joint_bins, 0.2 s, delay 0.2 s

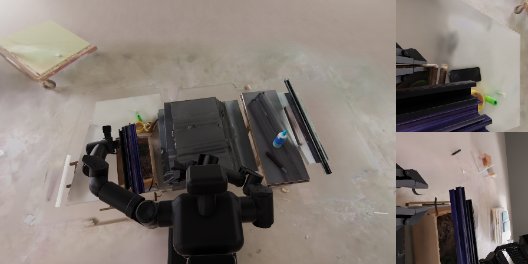R joints -32 -15 64 -116 -22 53 33, 247 210 44, -16 83 -53, 99 14 -7, 34. L joints 91 119 55 -58 111 28 3, 534 578 -36, 48 11 -87, 18 -98 -3, 5. Camera -144 43 1265, 50 -3 -86, -5 -100 0

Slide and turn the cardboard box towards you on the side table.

126 133 135 138 125 122 121 79 125 118 129 107 127 127 140 0
